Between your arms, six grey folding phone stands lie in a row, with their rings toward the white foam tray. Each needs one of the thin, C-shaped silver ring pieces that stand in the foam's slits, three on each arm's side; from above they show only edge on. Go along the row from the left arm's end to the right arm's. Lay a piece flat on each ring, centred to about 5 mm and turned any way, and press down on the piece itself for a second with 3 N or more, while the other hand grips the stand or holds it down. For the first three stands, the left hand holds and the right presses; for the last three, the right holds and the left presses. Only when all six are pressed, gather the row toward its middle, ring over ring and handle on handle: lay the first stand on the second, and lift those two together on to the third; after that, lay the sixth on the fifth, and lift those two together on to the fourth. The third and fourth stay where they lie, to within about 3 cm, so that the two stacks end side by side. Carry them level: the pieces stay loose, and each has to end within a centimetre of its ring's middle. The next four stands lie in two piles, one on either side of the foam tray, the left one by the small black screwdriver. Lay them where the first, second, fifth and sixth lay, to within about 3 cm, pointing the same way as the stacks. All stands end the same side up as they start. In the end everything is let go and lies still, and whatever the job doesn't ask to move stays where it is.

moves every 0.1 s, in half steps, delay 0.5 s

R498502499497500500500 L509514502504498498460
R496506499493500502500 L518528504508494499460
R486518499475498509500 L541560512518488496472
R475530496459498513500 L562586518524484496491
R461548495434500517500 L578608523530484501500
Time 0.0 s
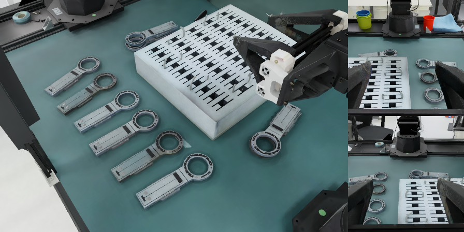C550 R524559341432502573573500568066 L475559408559506419420495441066

R451552492418502520500 L583620524532486505500
R443560491411512516500 L583626524529494515500
R443560491409518512500 L583628524521498524500
R443562491413524500500 L574610522513502528500
R444560494417528493500 L566586516505506527500
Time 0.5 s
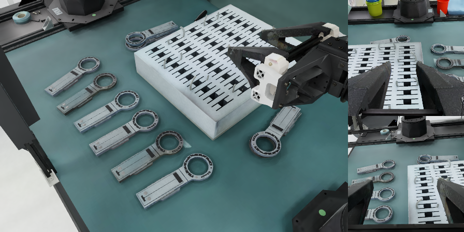C550 R522565340431513571572515567066 L482571410563515424423504436025

R445558495422536489500 L549550508501506518500
R444560494423544488500 L535526507499504512500
R443560491430548483500 L523504503
R443556491433552478500 L516492502
R443556491441558474500 L513484503495496496500
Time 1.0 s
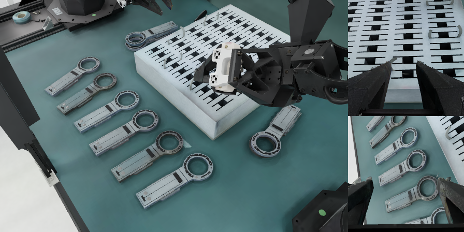C550 R511583338436553555575561527066 L498600415560540431424503435025

R443558491448562469500 L513484503495496496500
R449548493459556471500 L512484504495496496500
R455540495468548472500 L512486504498496496500
R468520498481534482500 L512486504
R477506500490520490500 L508490503
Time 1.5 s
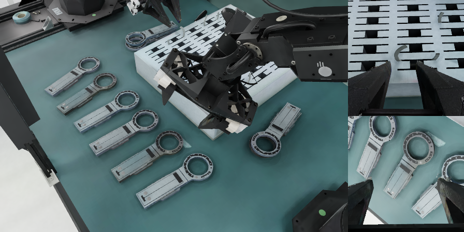C550 R501601336464588532579547461066 L501607415554546429421497438025

R486494502497510498500 L506492502
R489486501 L503496502
R490482503
R492482504
R492482504
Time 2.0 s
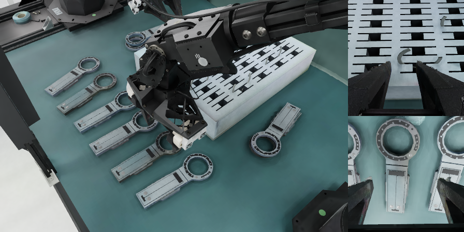C550 R494614334494599514563515424066 L503606415555545429422497437025

R492482504
R493484502
R496488502
R499490502
R499492502
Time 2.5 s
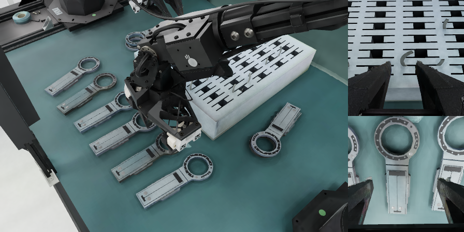C550 R493615334495599512561513422066 L503606416556544430422498437025

R500496500
hold
hold
hold
hold
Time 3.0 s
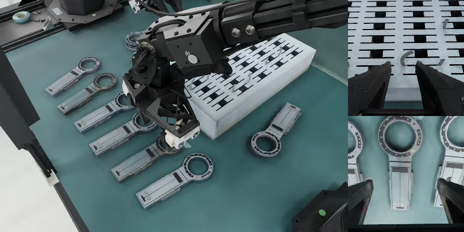C550 R492613334494599513561514422066 L503606416556544430422498437025

L505508494
L509516489500498500500
L515526481
L517532472498498503500
L515530471
L510526475
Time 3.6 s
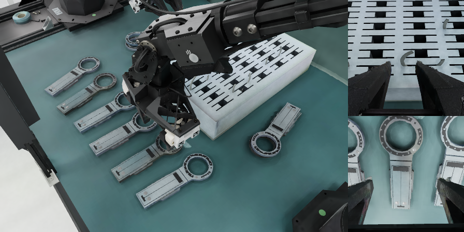C550 R492613334494599513561514422066 L503606416556544430423498437025

L505518481
L501512486
L497506490
L496504489
L495504491
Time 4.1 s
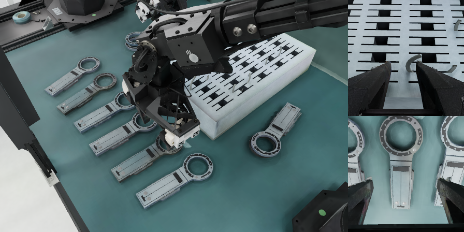C550 R492613334494599513561514422066 L507611413558544432425498434025

L493504492
L493502492
L495502493
L497502495
hold
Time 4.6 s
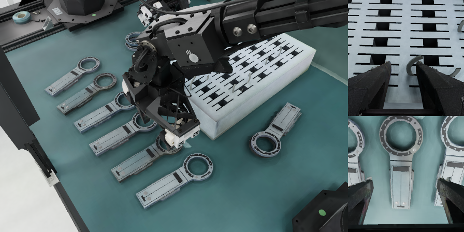C550 R492613334494599513561514422066 L509612412558544432425497434025

hold
hold
hold
L500502500500500500475
L500500500501500498475
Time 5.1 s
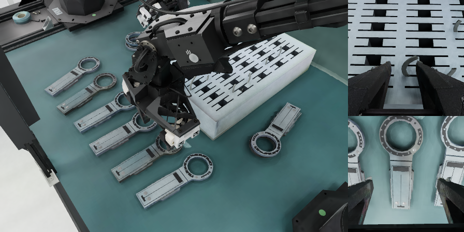C550 R492613334494599513561514422066 L508613411557544431424497435025

L502498501500500500488
L499500502500500500494
L499500502500500500494
L500500503500500500494
hold
hold
